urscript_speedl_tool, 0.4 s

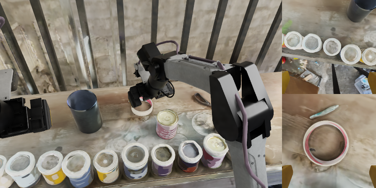R 25 594 586, -18 91 37, 90 0 44, 93. L -257 375 288, -13 88 45, 96 0 27, 94. Camera 679, 0 70 71, 100 0 0

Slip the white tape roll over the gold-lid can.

speedl(in_tool([-0.008, -0.004, 0.027, -0.01, -0.10, -0.02]), a=5) # right
rq_move(0) # right
speedl(in_tool([0.000, 0.000, 0.000, 0.00, 0.00, 0.00]), a=5) # left
rq_move(0) # left
